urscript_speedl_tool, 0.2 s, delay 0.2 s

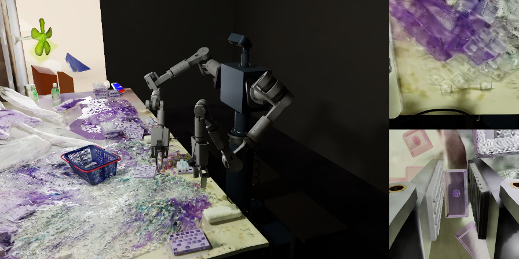R -186 818 1681, -3 91 -41, -100 0 7, 16. L 22 731 1340, 0 100 1, -34 -1 94, 81. Camera 841, 0 34 94, 100 0 0

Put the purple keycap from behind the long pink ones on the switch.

speedl(in_tool([-0.008, -0.008, -0.051, -0.03, -0.02, 0.08]), a=5) # right
rq_move(208) # right
speedl(in_tool([0.000, 0.000, 0.000, 0.00, 0.00, 0.00]), a=5) # left
rq_move(0) # left
